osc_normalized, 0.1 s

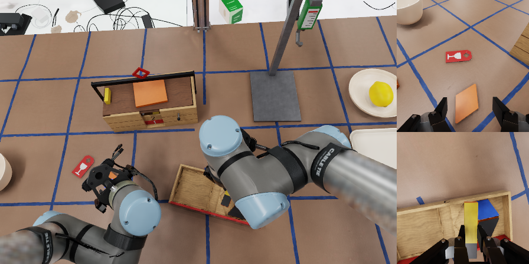R 331 -72 78, -9 -13 -99, -41 -90 16, 22. L 362 276 59, 40 50 -77, 78 -63 0, 72. Camera 177 -12 798, 42 4 -91, -2 -100 -5

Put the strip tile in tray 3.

[-0.003, 0.024, 0.001, 0.001, 0.001, 0.023, 1.00, 0.000, 0.000, 0.000, 0.000, 0.000, 0.000, -0.62]
